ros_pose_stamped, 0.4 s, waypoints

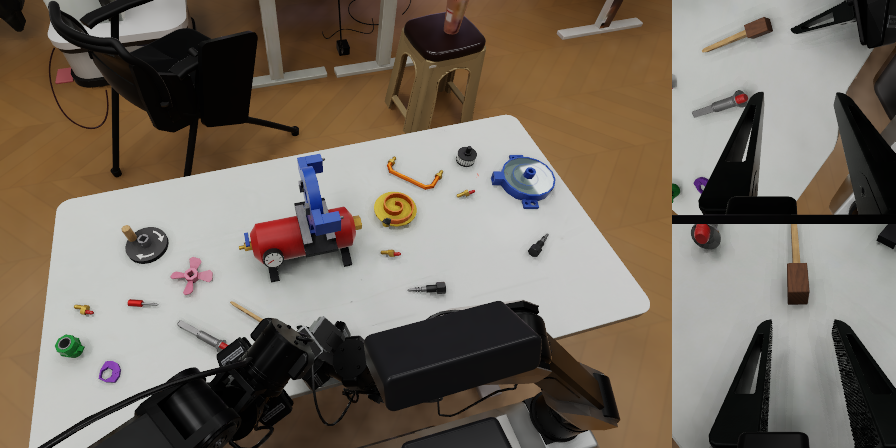R 239 101 28, 71 62 -34, 66 -75 -1, 36. L 169 153 141, 50 -23 -83, -83 -40 -39, 42. Camera -51 109 805, 55 -16 -82, -27 -96 0
right_pose: {position: {x: 0.2391, y: 0.1013, z: 0.0284}, orientation: {x: -0.767, y: -0.286, z: -0.537, w: 0.206}}
right_gripper: {position: 0.0361}
left_pose: {position: {x: 0.1690, y: 0.1533, z: 0.1406}, orientation: {x: -0.786, y: 0.547, z: -0.284, w: 0.050}}
left_gripper: {position: 0.0420}

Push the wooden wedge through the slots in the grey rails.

right_pose: {position: {x: 0.2458, y: 0.1068, z: 0.0256}, orientation: {x: -0.785, y: -0.300, z: -0.509, w: 0.186}}
right_gripper: {position: 0.0351}
left_pose: {position: {x: 0.1693, y: 0.1533, z: 0.1403}, orientation: {x: -0.786, y: 0.547, z: -0.284, w: 0.050}}
left_gripper: {position: 0.0415}
